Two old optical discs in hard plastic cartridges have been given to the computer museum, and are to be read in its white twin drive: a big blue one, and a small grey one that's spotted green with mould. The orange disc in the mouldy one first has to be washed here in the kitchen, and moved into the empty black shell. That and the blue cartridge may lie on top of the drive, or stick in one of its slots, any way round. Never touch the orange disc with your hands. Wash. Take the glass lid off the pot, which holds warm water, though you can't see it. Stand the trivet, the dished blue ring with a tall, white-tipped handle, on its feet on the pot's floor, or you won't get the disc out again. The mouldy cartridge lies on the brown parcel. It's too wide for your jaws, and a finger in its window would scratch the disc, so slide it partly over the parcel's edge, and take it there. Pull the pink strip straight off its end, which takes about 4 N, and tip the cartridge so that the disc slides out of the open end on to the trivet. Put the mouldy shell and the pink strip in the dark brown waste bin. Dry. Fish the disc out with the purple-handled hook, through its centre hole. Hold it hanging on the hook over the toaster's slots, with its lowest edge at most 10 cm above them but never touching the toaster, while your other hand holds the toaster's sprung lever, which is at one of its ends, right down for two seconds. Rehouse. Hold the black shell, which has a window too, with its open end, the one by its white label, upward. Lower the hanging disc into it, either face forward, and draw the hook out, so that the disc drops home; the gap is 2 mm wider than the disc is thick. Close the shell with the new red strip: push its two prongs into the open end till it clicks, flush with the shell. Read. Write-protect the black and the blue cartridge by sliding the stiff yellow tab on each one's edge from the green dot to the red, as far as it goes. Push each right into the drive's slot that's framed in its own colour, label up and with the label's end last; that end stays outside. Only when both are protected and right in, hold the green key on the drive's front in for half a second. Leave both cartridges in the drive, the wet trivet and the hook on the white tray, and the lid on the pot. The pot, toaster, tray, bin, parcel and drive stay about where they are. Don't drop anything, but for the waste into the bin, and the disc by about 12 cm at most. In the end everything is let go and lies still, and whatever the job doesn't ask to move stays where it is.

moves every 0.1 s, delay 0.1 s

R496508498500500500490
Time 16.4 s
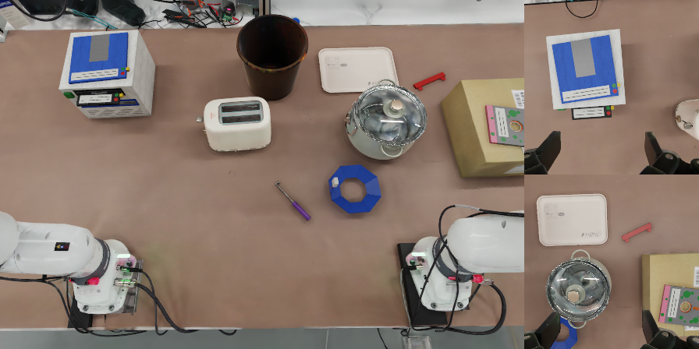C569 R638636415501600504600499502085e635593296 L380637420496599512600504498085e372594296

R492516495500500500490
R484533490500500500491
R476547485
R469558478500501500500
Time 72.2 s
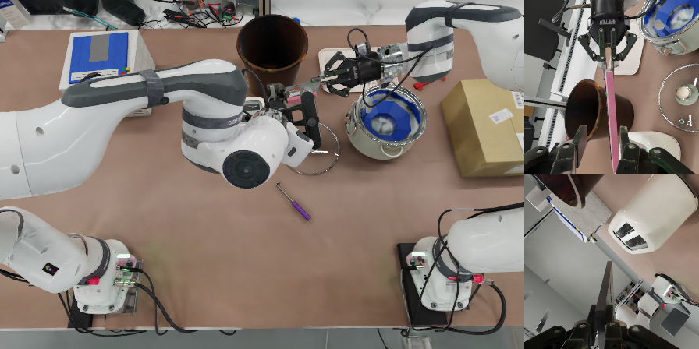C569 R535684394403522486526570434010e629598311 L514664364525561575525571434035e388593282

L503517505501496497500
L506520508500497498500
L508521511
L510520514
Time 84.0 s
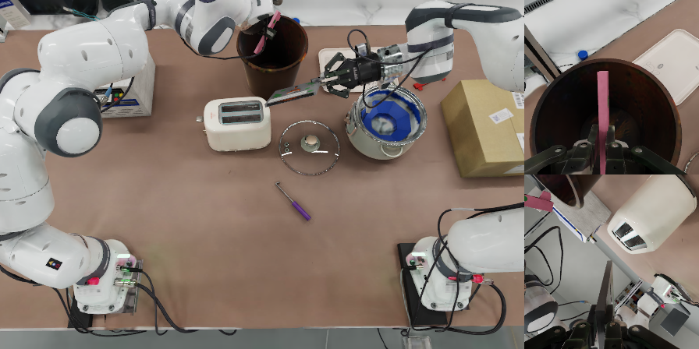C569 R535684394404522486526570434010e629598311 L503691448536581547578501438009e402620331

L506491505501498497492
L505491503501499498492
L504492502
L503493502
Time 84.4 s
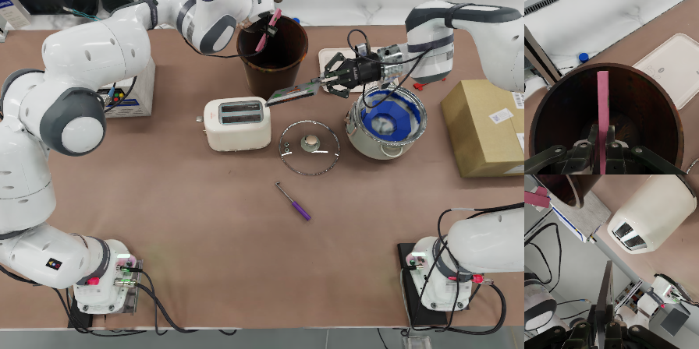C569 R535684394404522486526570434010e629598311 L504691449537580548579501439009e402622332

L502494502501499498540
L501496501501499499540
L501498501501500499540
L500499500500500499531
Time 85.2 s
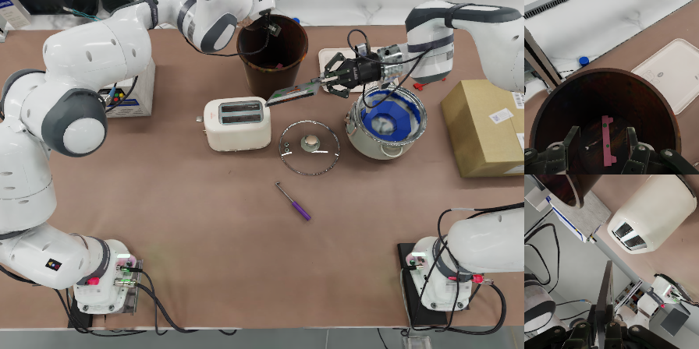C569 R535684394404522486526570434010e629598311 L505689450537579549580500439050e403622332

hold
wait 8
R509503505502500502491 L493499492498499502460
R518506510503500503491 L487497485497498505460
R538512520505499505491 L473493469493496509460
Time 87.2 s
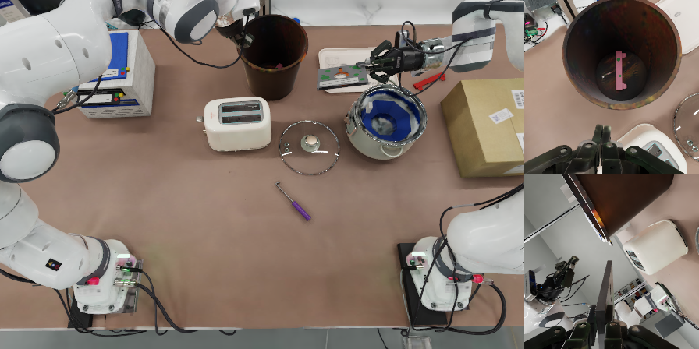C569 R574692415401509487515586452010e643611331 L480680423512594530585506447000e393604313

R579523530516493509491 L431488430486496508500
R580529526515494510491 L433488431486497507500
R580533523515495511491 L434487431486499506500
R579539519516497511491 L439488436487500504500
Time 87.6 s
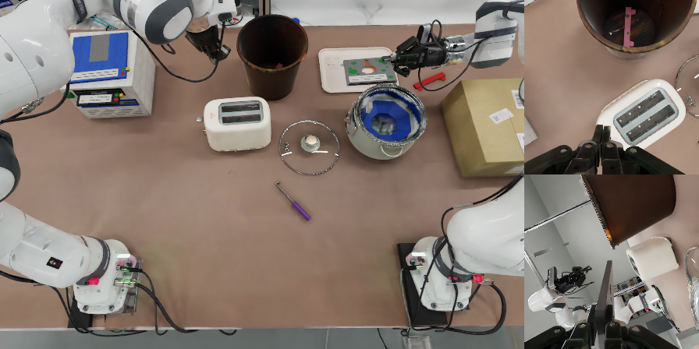C569 R597698424401502485507594466010e654625341 L463676405504598517587505452000e386596300

R577543517518498511491 L444489440488500503500
R560538509522497508491 L452492449490500503500
R544530504527497505491 L459494455491501502500
R524518498528496502491 L469497465493501502500
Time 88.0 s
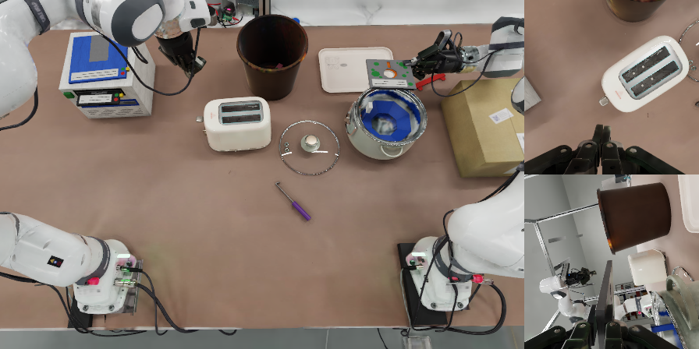C569 R618711430401494487497599484010e665642348 L449672389501600505588501453000e380593289

R510506494528496499491 L476499473495501501500
R503497491526496497491 L483500482496501501500
R502493489524496497491 L488501487497502501500
R502491487522497496491 L490501490
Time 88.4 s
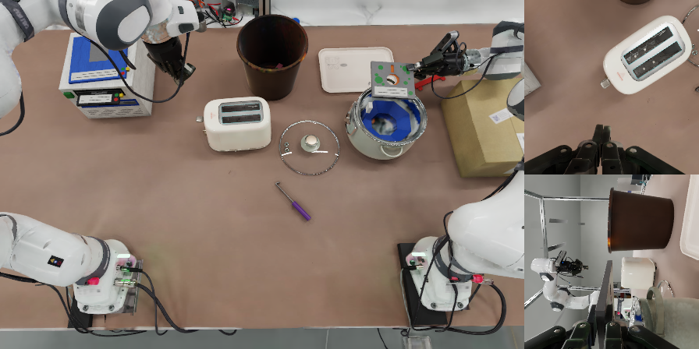C569 R622715430401496484495599511010e668648349 L444671384500600501588500453000e378592284

R503490486521498496491 L491500492
R502488484520499496491 L492500492
R501487482519499496491 L492500492
R501486480519500496491 L493499494
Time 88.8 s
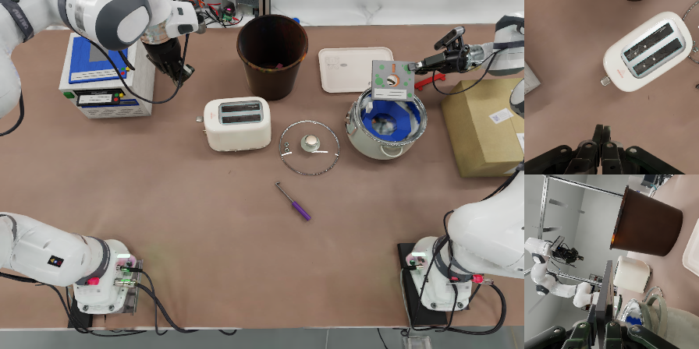C569 R622713429402501483495595532010e667645348 L443671383500600500588500452000e378592283

R501486478518500496491 L495499495
R501485477518500496491 L497499497
R501485476517500496491 L499499498
R501485476517500496491
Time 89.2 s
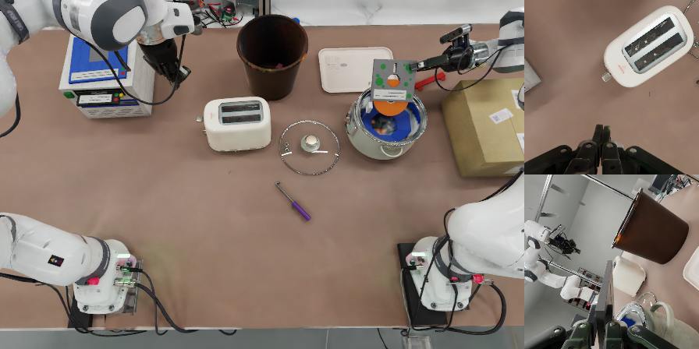C569 R622710428402506484497587549010e666638345 L441671381500600499587500451000e377592282

R500486476517500496491
R499487476517500496491 L502501501
R498487476517500496491
R498489477515500496491
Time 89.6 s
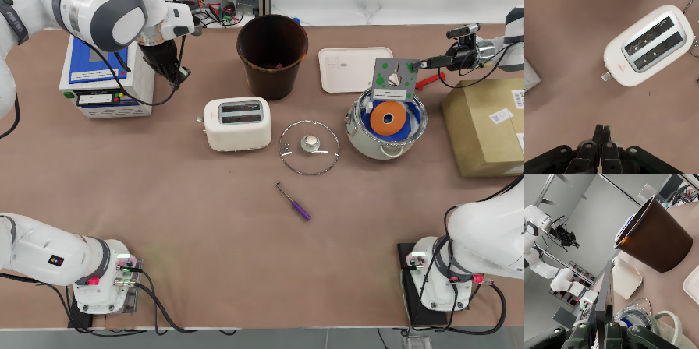C569 R621706425401509486498577564010e665631342 L441671381500600500587500451000e377592281

R499491478512500496491
R500495480508500496491
R501498483505499496491
R501500484502499496491
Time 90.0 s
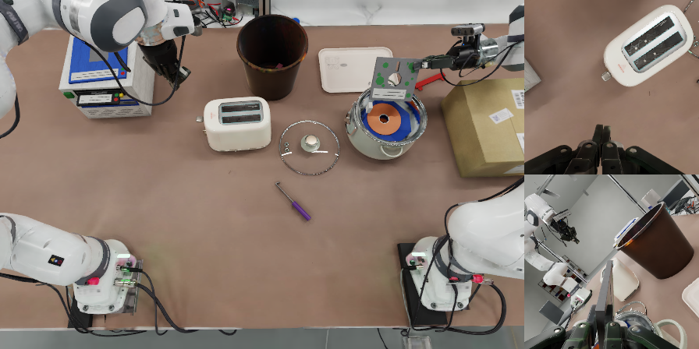C569 R620703423401511488499569572010e664626339 L441671381500600500587500451000e377592281

R502500486501499497491
R502501486501499497491
R502500486501499497491
R502499488
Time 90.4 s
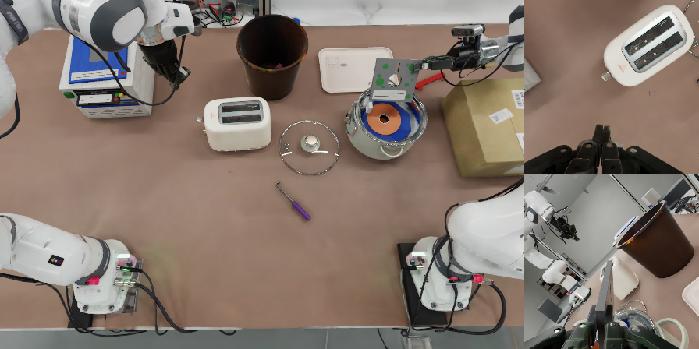C569 R620703422402512487499568573010e664625338 L441671381500600500587500451000e377592282

R501498491
R500498495
R499500498
hold
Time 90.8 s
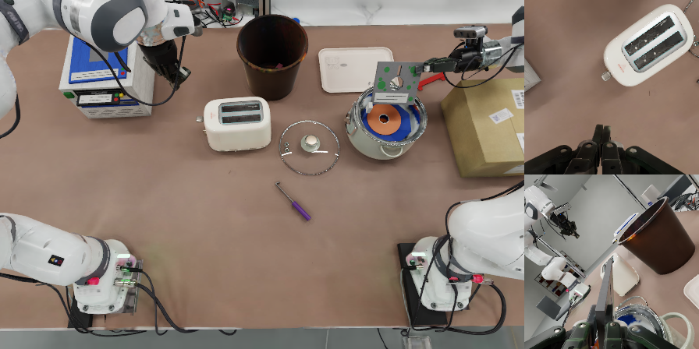C569 R621702419402514487500568573010e665623336 L441671381500600499587500451000e377592282

R499502501
R500502502 L501499501
R501502502 L501499501
R501502502 L501499501
R501502502 L501499501
R501502502 L501499501
R501502502 L501499501
R501502502
R501501502
R501501502
R501501503
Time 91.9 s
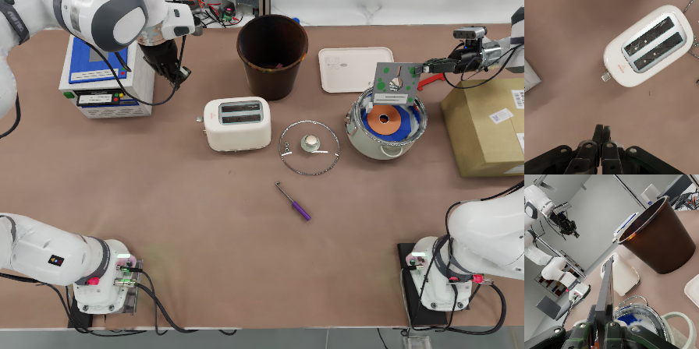C569 R621703419402514487500568573010e664622336 L441671381500600500587500451000e377592282

R501500503
R501500503
hold
hold
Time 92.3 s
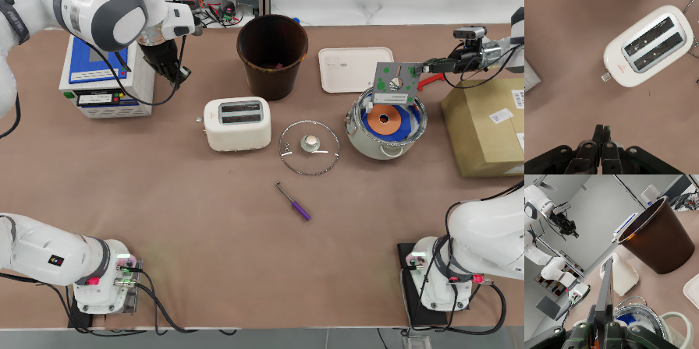C569 R621703419402514487500568573010e665623336 L441671381500600500587500451000e377592282

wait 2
R499499499
R499499499
R499489502
R500480506
R497466512
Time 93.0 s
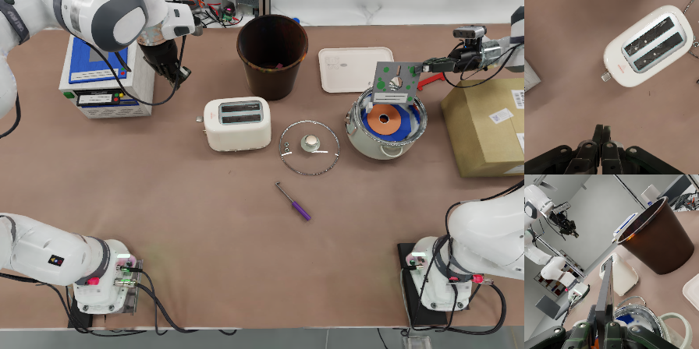C569 R621703420402515487500567574010e664623336 L441671381500600500587500451000e377592282

R494456517
R477457522499502499491
R461460525500504499491
R441467526500505499491
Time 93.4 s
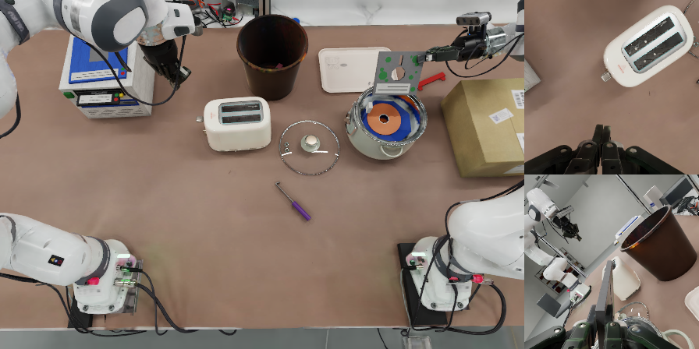C569 R619694425402515485499566575010e663622336 L441671381500600500587500451000e377592282

R428473528500506499491
R422474528500506500491
R421474526500506500491
R423472525501507501491
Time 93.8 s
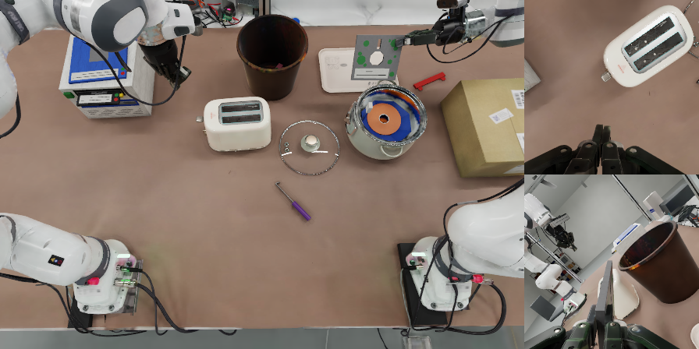C569 R598687433402516487501564577010e655620337 L441671381500600500587500451000e377592282

R426469526501508501491
R428467527501509501491
R428467527501509501491
R428468529501509501491
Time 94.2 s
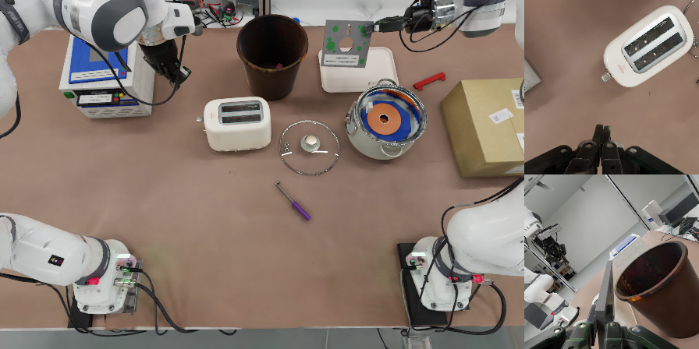C569 R574680441402516491503561579010e647618338 L441671381500600500587500451000e377592282

R427470530501510502491
R426476532501511501491
R426482534501512501491
R427491535501513500491
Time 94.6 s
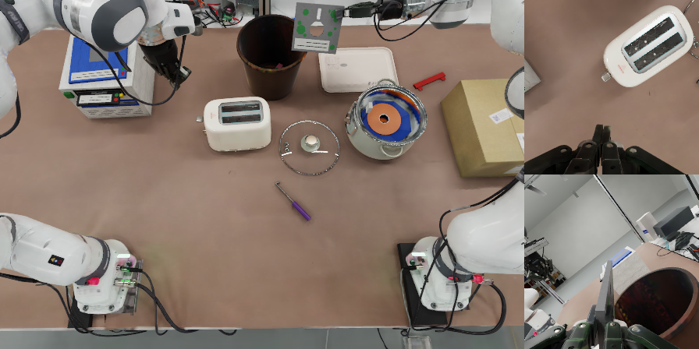C569 R551673448401517499509557581010e638618339 L441671381500600500587500451000e377592282

R429498537502513501491
R438509536501513501491
R447516534501512501491
R467526528500510502491
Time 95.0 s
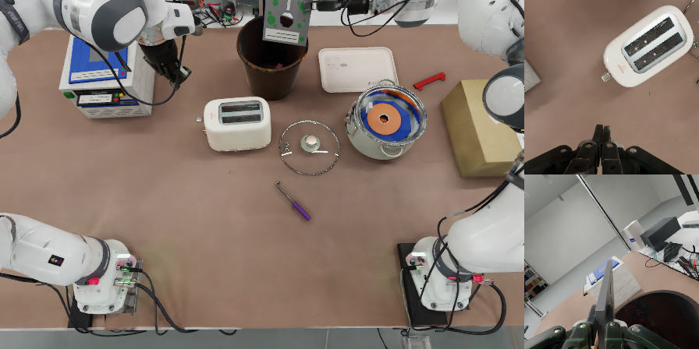C569 R529673455402520509518553582010e629621341 L441671381500600500587500451000e377592282

R483531522500507503491
R496527518500506504491
R503520515500505504491
R504508513500505503491
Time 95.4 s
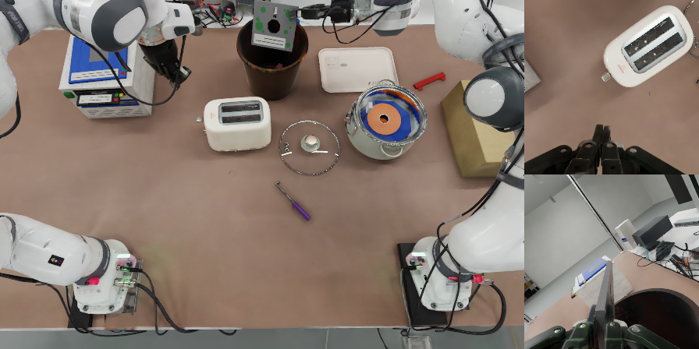C569 R521684459403521512522554582010e625627345 L441671381500600500587500451000e377592282

R503499511500504503491
R503493510500504503491
R502492509500504503491
R502493508500504503491
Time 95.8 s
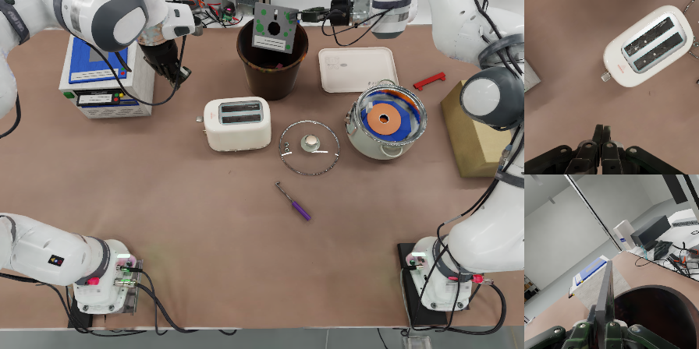C569 R522686460403520513522554581010e625629346 L442671381500600500587500451000e377592282

R502494507500504503491
R502496506500503502491
R502497503
R501499502
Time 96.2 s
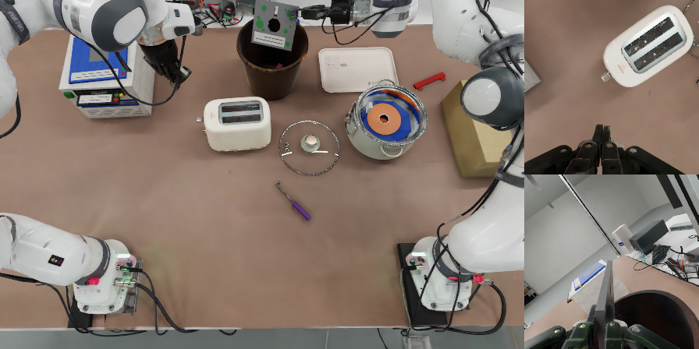C569 R522684461403518515523554581010e625629346 L442671381500600500587500451000e377592282

hold
hold
R500502499
hold
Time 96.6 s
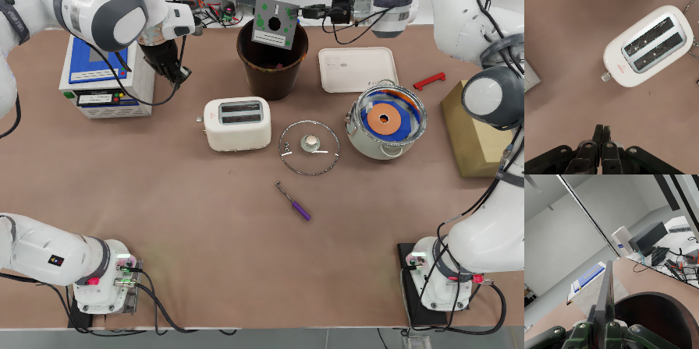C569 R522684462403518516523554581010e625629347 L442671381500600500587500451000e377592282

hold
hold
hold
R500500499500500500540
R500500499500500500540
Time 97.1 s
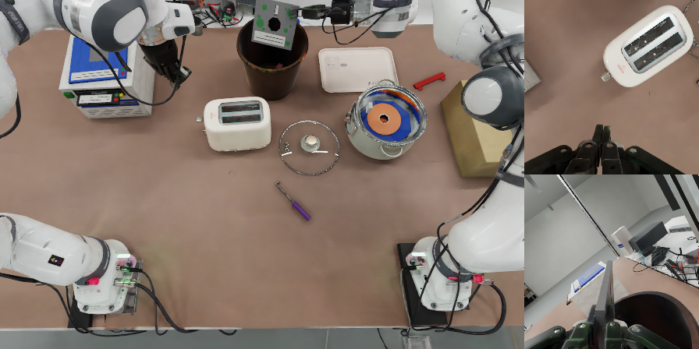C569 R522685462403518516523554581010e625629347 L442671381500600500587500451000e377592282

R500500499500500500540
R500500499500500500529
R501500499500500500516
hold
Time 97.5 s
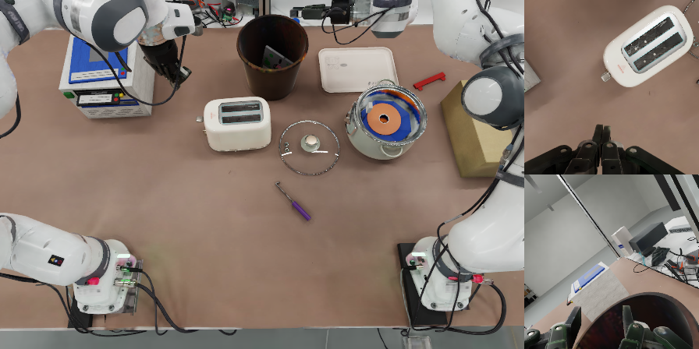C569 R522684462403517516523554581049e625629347 L442671381500600500587500451000e377592282

hold
hold
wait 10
R502502490497499496490
R505505480495498492490
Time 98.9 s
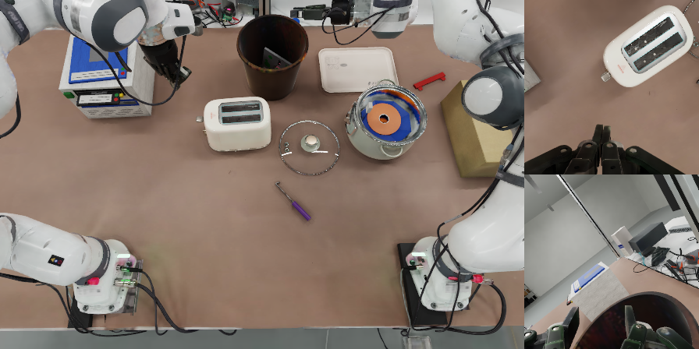C569 R522685462403517516523554581050e626629346 L442671381500600500587500451000e377592282

R510511460490497485491
R516516443485496477500
R521519428481497469500
R523520420479499464500
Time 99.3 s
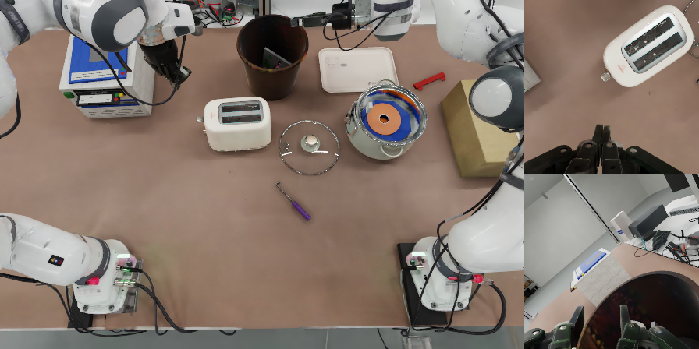C569 R523688452405528510526558577040e625623342 L442671381500600500587500451000e377592282

R521520416480504461500
R519520415483507459500
R517521415487511459500
R515521417490514459500
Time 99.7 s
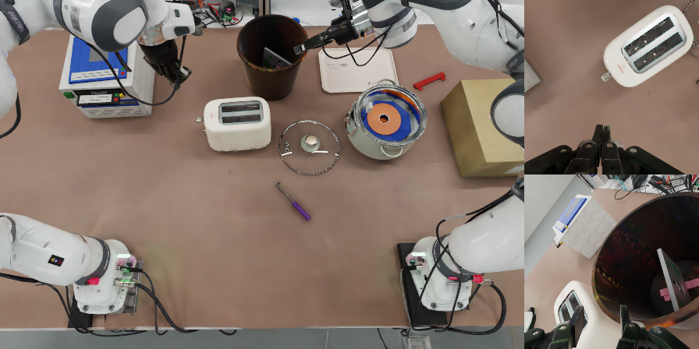C569 R527695429421562501548559565040e622608326 L442671381500600500587500451000e377592282

R514521419496517461500
R512520420501519462500
R510518425507520467500
R508510446508515478500
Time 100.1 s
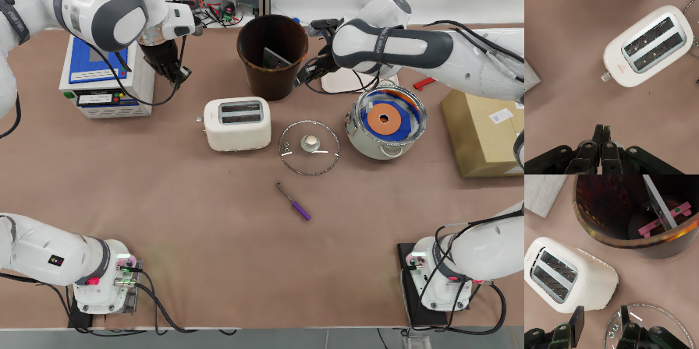C569 R529703404453588506576537553040e619598308 L442671381500600500587500451000e377592282

R507508452511514482500
R509504469509511487500
R507506467513511487500
R503503473512509491500
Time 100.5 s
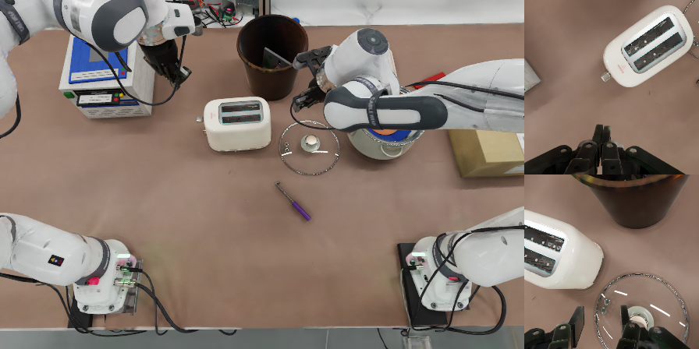C569 R530708387473595518588516545040e619594297 L442671381500600500587500451000e377592282

R499504466515509492500
R497502468513507494500
R497504462516507496500
R497501468515505498500
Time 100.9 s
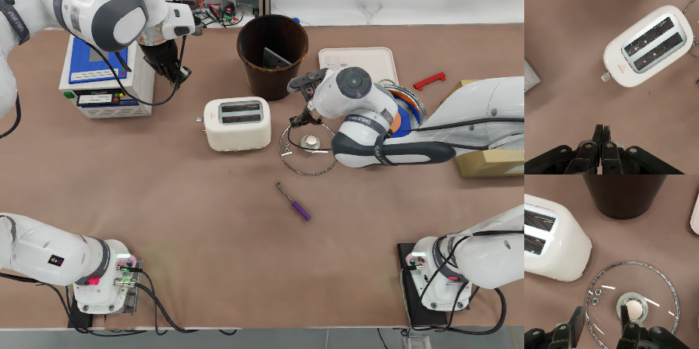C569 R531713376485594531592501540040e619593292 L442671381500600500587500451000e377592282

R497503463517504499500
R497500469515503500500
R497504462518502503500
R497500471515501504500
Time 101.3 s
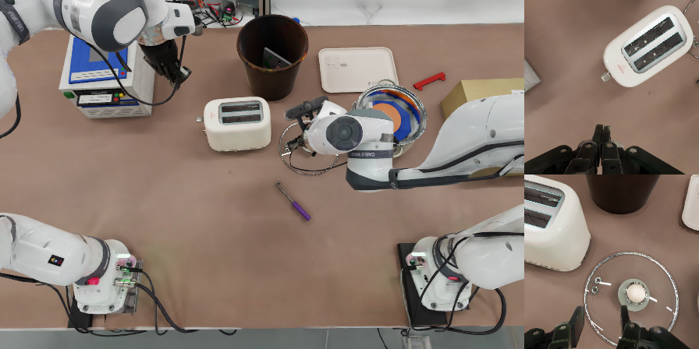C569 R531718364489589544592493537040e620593288 L442671381500600500587500451000e377592282

R497504463518499505500
R497499473514499505500
R498505462516496507500
R499509454517493509500
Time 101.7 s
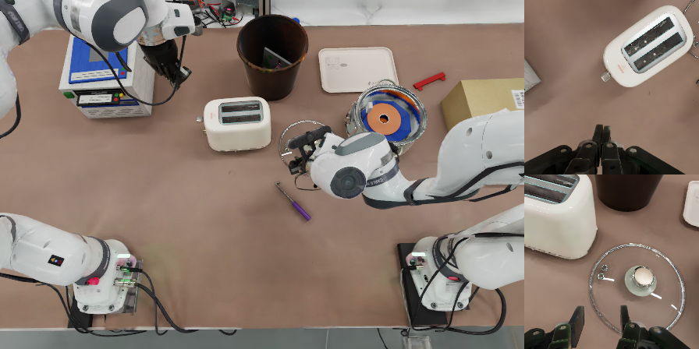C569 R531724352486583554592490539040e619592285 L442671381500600500587500451000e377592282

R502515444516490511500
R505520437513487512500
R507521438507485511500
R508521440503484510500
